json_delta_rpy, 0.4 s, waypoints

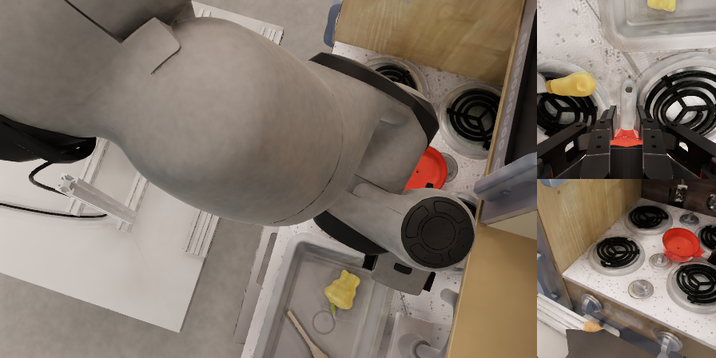R 431 -127 111, 10 23 -97, -99 5 -9, 23. Camera 261 -302 909, -7 21 -98, 95 31 0

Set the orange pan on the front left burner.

{"arm": {"position": {"x": 2.9, "y": 0.9, "z": -2.8}, "rotation": {"roll": 0.4, "pitch": -0.4, "yaw": -0.2}}}
